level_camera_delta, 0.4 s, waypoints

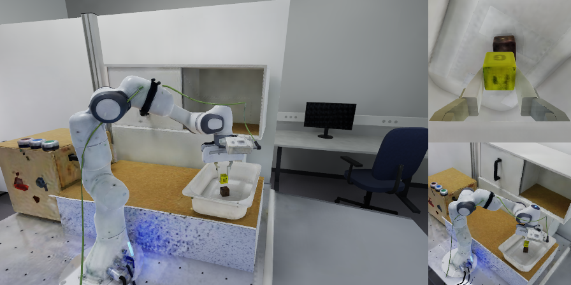R 44 466 950, 2 99 -16, 97 2 24, 36. Camera 561, 0 29 96, 100 0 0

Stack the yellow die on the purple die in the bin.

R506528504503499498464
